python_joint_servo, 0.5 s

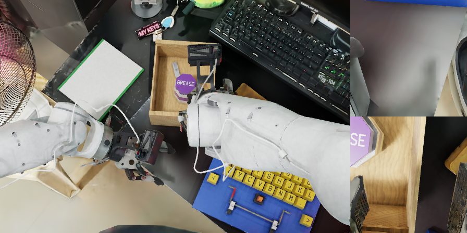R joints 21 -94 -58 -83 75 34 -7, 512 -23 129, 55 6 -83, 20 -98 7, 58. L joints 34 -50 4 -74 67 -37 24, 329 55 74, -9 -87 -49, -99 11 -2, 64. Camera 186 4 1079, 25 4 -97, 17 -98 0
right.servo_j([0.360, -1.636, -1.006, -1.442, 1.317, 0.586, -0.120])
right.gripper.move(0.058)
left.servo_j([0.591, -0.870, 0.067, -1.299, 1.175, -0.651, 0.424])
left.gripper.move(0.064)

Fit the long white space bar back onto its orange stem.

right.servo_j([0.460, -1.527, -1.114, -1.572, 1.070, 0.420, 0.044])
right.gripper.move(0.053)
left.servo_j([0.559, -0.961, 0.055, -1.478, 1.008, -0.588, -0.009])
left.gripper.move(0.048)
